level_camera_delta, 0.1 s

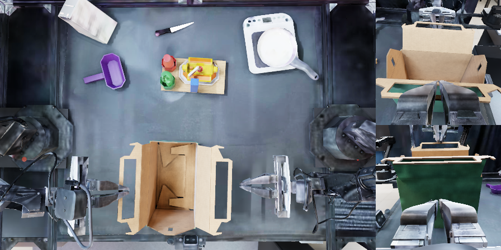R 140 693 -123, -100 3 0, 0 2 100, 0. L -143 592 -117, 85 52 -4, -1 -7 -100, 0. Camera 852, -1 100 4, 100 1 0

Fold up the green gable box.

R500500500500500500500 L499519497506502492500
